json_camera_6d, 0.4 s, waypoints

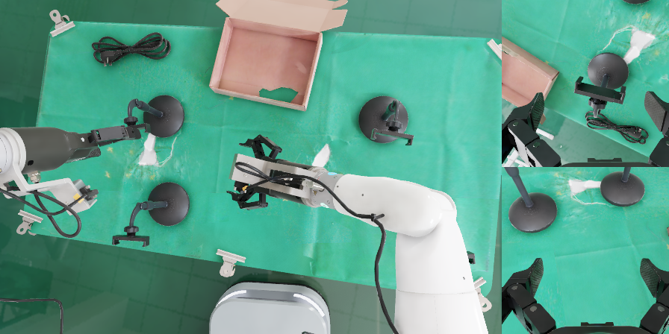R -37 2 842, -62 -13 78, 24 -97 3, 100. L -259 -48 767, 36 -12 92, -87 30 38, 100. Camera 969, -18 -7 -98
{"right": {"position": [-0.037, 0.002, 0.842], "rotation": [-0.748, -0.210, -0.629, 0.245, -0.969, 0.032], "gripper": 0.100}, "left": {"position": [-0.259, -0.048, 0.767], "rotation": [0.321, 0.947, -0.008, -0.874, 0.300, 0.382], "gripper": 0.100}}

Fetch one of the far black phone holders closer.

{"right": {"position": [-0.041, -0.005, 0.860], "rotation": [-0.773, -0.209, -0.598, 0.246, -0.969, 0.021], "gripper": 0.100}, "left": {"position": [-0.266, -0.065, 0.776], "rotation": [0.227, 0.971, 0.076, -0.932, 0.194, 0.305], "gripper": 0.100}}
